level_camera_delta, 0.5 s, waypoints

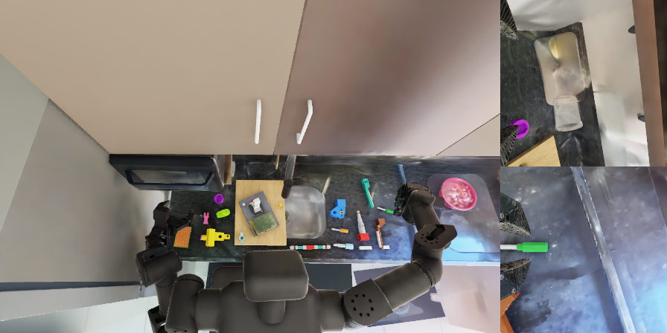R 721 1283 313, 16 99 -6, -32 0 -95, 30. L -278 1121 304, 20 56 80, 97 2 -25, 95. Camera 1347, 1 92 39, 100 -1 0

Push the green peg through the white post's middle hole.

R505550499500500500499
